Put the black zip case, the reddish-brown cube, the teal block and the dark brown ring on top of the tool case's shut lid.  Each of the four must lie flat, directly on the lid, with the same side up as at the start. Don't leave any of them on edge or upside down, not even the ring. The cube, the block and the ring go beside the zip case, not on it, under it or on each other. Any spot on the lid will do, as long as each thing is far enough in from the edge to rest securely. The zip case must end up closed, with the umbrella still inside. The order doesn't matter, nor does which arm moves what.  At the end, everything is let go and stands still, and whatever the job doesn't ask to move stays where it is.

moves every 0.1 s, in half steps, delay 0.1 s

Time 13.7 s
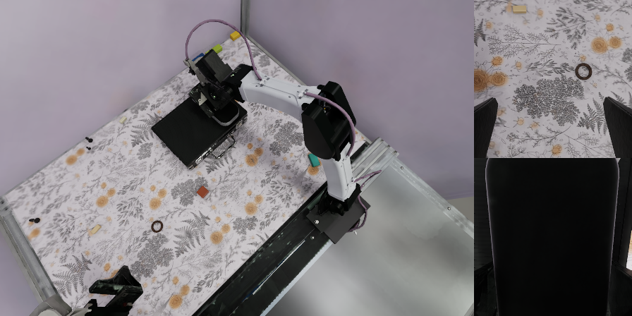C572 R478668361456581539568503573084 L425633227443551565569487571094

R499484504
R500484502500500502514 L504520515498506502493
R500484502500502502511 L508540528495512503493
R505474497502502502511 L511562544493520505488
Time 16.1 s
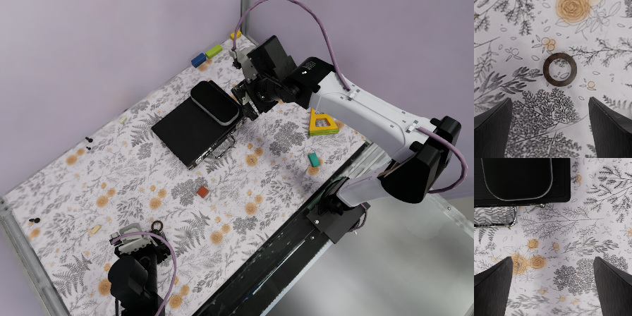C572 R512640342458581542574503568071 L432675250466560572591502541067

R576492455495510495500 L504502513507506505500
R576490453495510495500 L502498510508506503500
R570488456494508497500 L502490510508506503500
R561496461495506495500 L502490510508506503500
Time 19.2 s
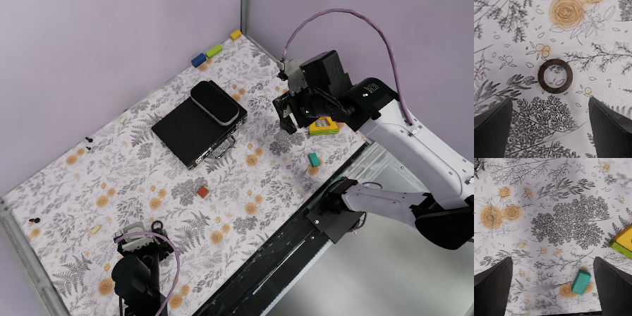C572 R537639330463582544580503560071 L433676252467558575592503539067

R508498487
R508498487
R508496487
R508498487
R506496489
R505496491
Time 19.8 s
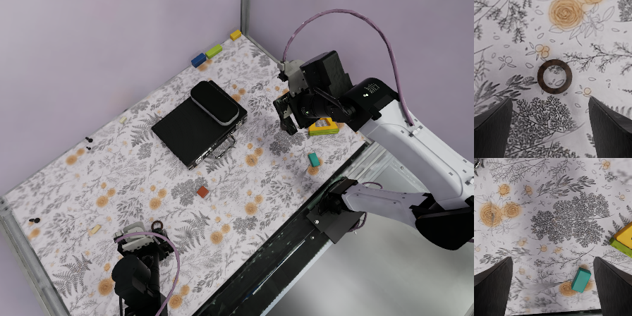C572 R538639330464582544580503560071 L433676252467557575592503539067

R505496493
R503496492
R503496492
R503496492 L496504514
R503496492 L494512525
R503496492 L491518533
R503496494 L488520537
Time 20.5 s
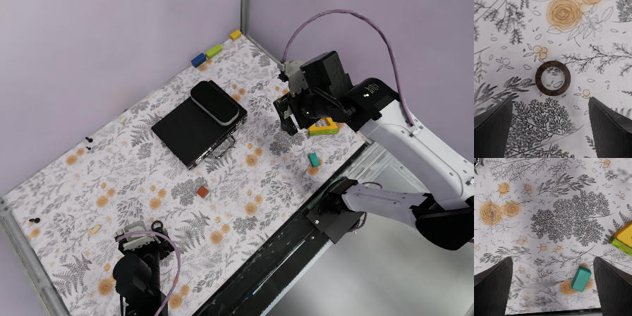C572 R538639329464583543580503560071 L433679253468559574593503538067

R503496496 L486500536506498503500
L484490540510498504500
L484488538510498504500
R498496502 L483492532508498503500
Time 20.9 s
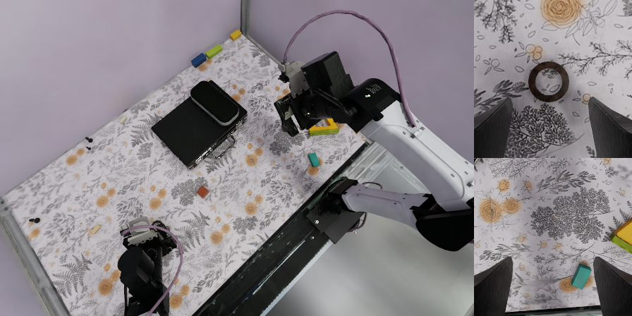C572 R538639329464583543580503560071 L433682255469560574593503537067

R498496502 L486498526506498503500
R498496502 L486500522506498503500
R498496502 L487498520506498503500
R498496502 L487502518506498503500
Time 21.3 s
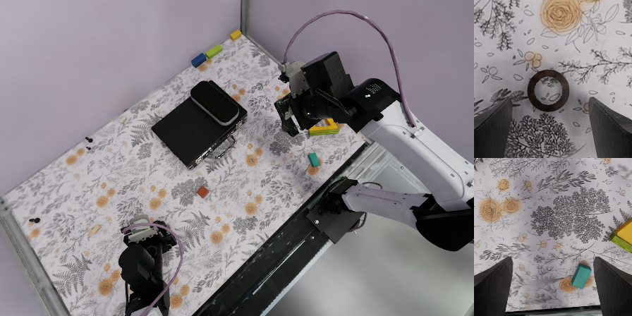C572 R538639329464583543580503560071 L433684256469559574593503537067

R498496502 L489502517506498503500
R498496502 L490502513
R500496502 L491500509
R500496502 L493500507
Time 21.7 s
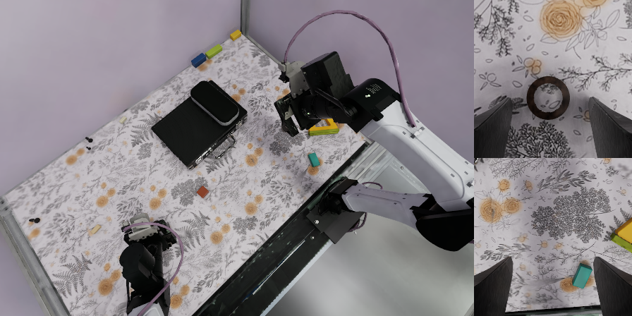C572 R538639329464583543580504560071 L432684258468557576593503537067

R500496502 L493502505
R498496502 L493502503
R498496502 L494504501
R500496502 L494504501
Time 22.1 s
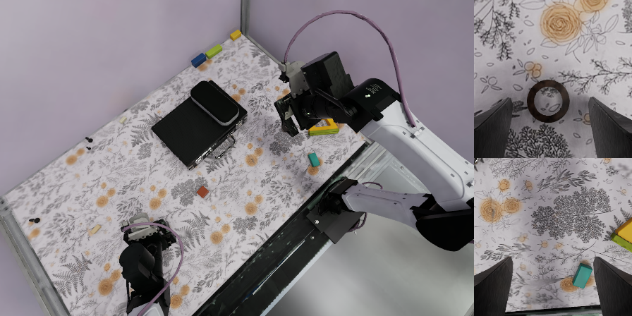C572 R538639329464583543580504559071 L432684258468556576593503537067

R500496502 L494504501
R500496502 L494504501
R498496502 L494504501
R498496502 L496504501
R500496502 L496502501
R500496502 L495498503
R500496502 L495498503
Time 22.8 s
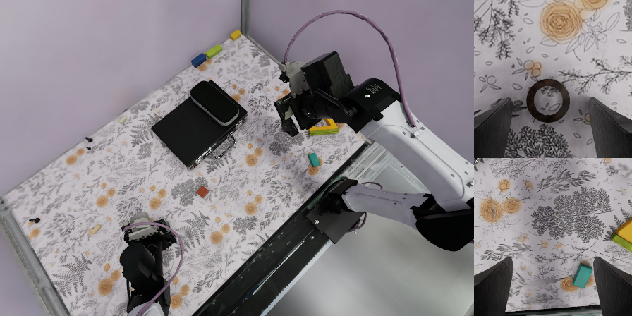C572 R538639329464583543580504559071 L432685258468557576593503537067

R498496502 L495498503
R498496502 L495498503
R500496502 L495498503
R500496502 L495498503
R500496502 L497498504
R498496502 L495498503
R500496502 L495498503
R500496502 L495498503
R500496502 L495498503
R498496502 L497498504
R498496502 L496498501
R500496502 L495504503
R500496502 L496508501
R500496502 L498508502500498500494
R498496502 L498508500498498500494
R500496502 L499508496496498499488
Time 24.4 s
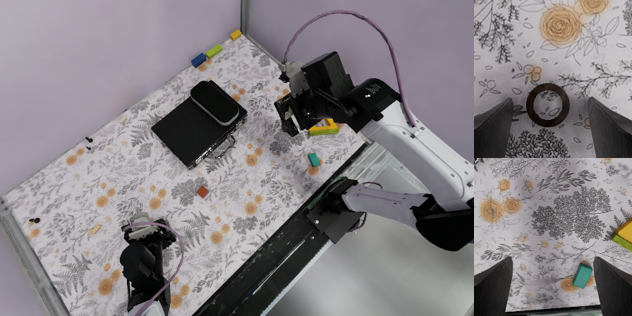C572 R538639329464583543580504559071 L432684259468556577593503537064

R500496502 L497508493496498499488
R500496502 L497508493496498499488
R498496502 L497508493496498499492
R498496502 L499508494496498499495
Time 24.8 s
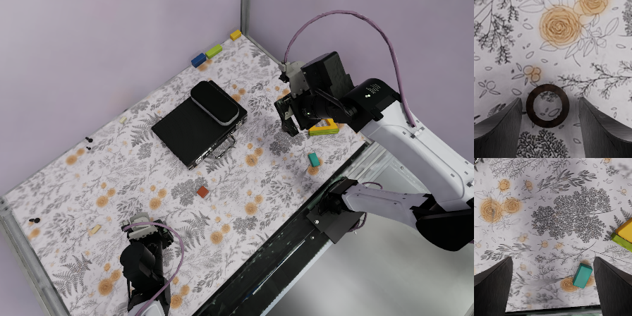C572 R538639329464583543580504559071 L432684259468555577593502537049

R500496502 L499508496
R500496502 L499508494
R500496502 L499508494
R500496502 L499508494
R500496502 L499508494496498499494
R498496502 L499508494496498499494
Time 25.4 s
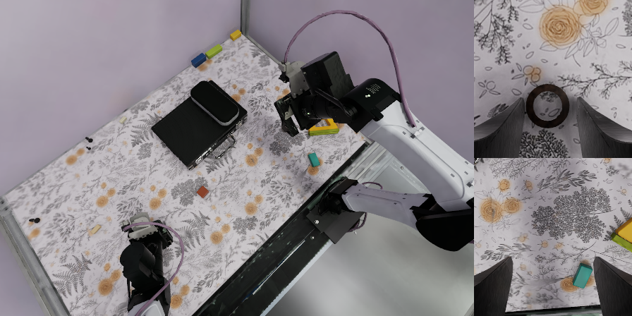C572 R538639329464583543580504559071 L432684259468555577593502537044

R498496502 L497508493496498499488
R500496502 L497508493496498499488
R500496502 L497508493496498499488
R500496502 L499508494496498499488
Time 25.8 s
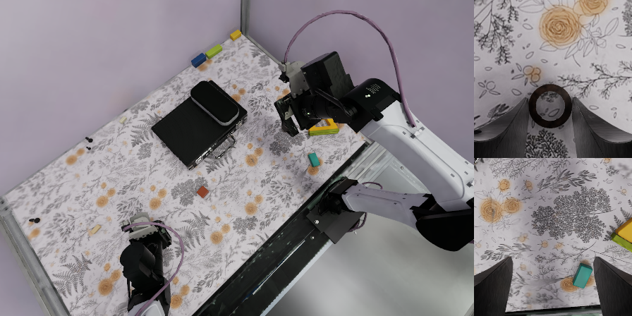C572 R538639329464583543580504559071 L432684260468555577593502537037

R498496502 L501508494496498499494
R500496502 L501508496496498499494
R500496502 L500482498496498497494
R500496502 L500454498496498497504
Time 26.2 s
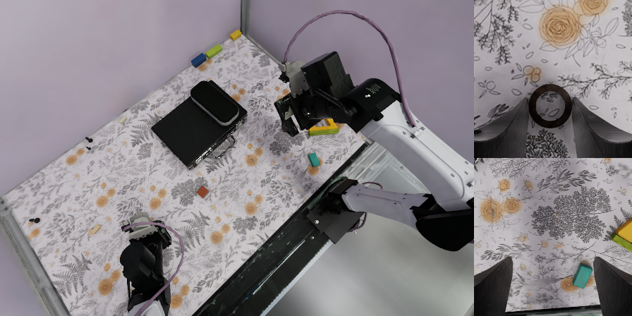C572 R538639329464583543580504559071 L432684260468555577593502537037

R500496502 L512420524496502497500
R498496502 L524388554498506500500
R498496502 L535396576500508500500
R500496502 L540428569494506497500
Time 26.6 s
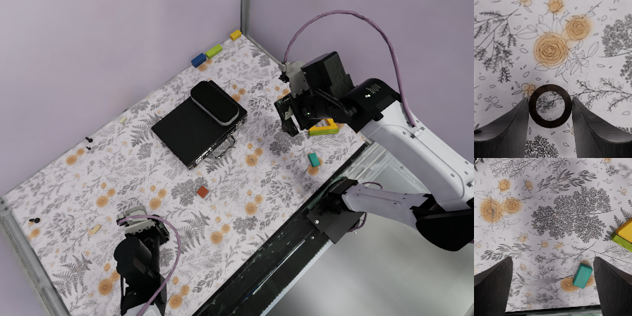C572 R538639329464583543580504559071 L433672266470554579594503533037

R500496502 L538462555489504494500
R500496502 L523488532487500494500
R500496502 L524486540489500494500
R500496502 L527478549493500495500
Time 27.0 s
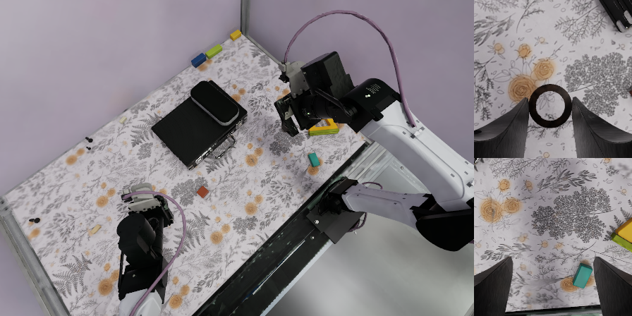C572 R538639329464583543580504559071 L439664276475555580596504527037

R500496502 L534466568497502495500
R498496502 L528468557
R498496502 L526470553499500496500
R500496502 L526470555496500497500
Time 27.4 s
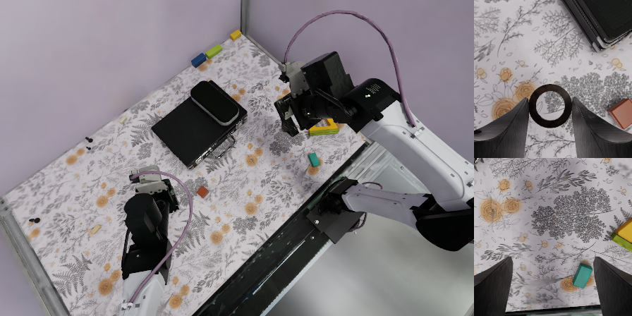C572 R538639329464583543580504559071 L444660286479555581597504523037

R500496502 L532464570496502497500
R500496502 L526468555
R498496502 L526472551497500495500
R500496502 L526476551495500495500
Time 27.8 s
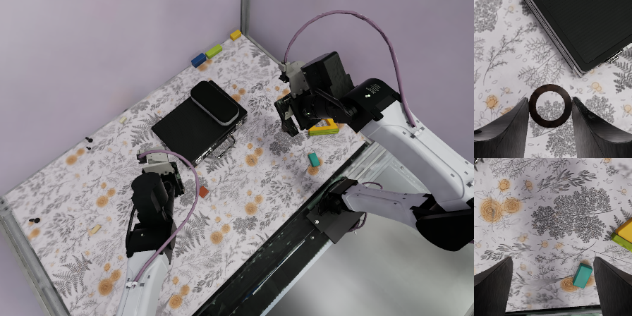C572 R538639329464583543580504559071 L449656296482555581598504519037

R500496502 L529472561497502495500
R500496502 L535476572496504497500
R498496502 L535486572496504497500
R498496502 L527492559
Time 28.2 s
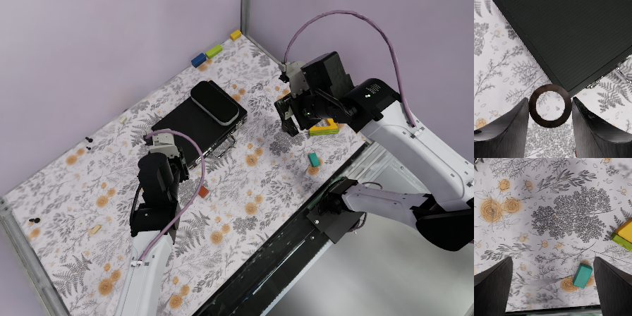C572 R538639329464583543580504559071 L453653307485556582599504515037

R500496502 L524510556496502497500
R499496504 L522524556496504497500
R499496504 L517534559
R500496502 L514542553
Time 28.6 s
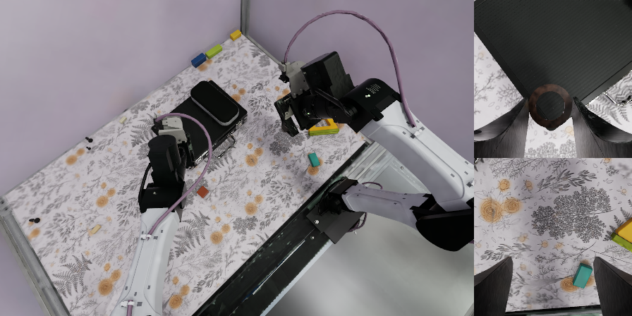C572 R538639329464583543580504559071 L456655317487557581599504513037

R498496502 L511530534
L508516530
R500496502 L505498531509498497500
R500496502 L505492533510498498500
